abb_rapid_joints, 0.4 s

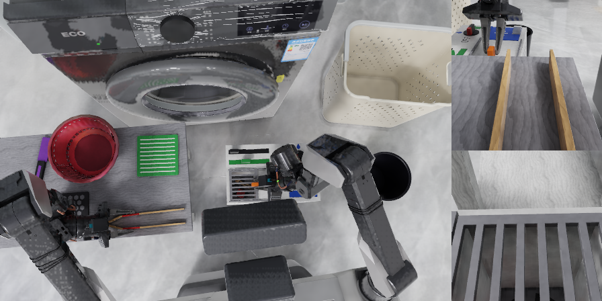R joints 29 132 -40 -43 20 -56, 263 -87 307, 6 57 -82, 99 -11 0, 11. L joints 24 124 -43 30 -58 142, 202 293 414, -3 -84 -54, -100 4 0, 40. Camera 196 25 1400, 17 -2 -99, -14 -99 0
T_ROB_R: MoveAbsJ [28.6,132.2,-39.6,-42.8,19.9,-55.9], vmax, fine, tool0;
T_ROB_R: g_MoveTo 11.2;
T_ROB_L: MoveAbsJ [24.1,124.0,-43.1,30.5,-58.1,142.4], vmax, fine, tool0;
T_ROB_L: g_MoveTo 39.9;

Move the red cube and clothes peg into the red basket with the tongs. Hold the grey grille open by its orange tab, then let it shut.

T_ROB_R: MoveAbsJ [23.0,131.2,-34.4,-45.7,23.4,-60.6], vmax, fine, tool0;
T_ROB_R: g_MoveTo 1.7;
T_ROB_L: MoveAbsJ [24.0,124.0,-43.1,30.5,-58.1,142.4], vmax, fine, tool0;
T_ROB_L: g_MoveTo 36.9;
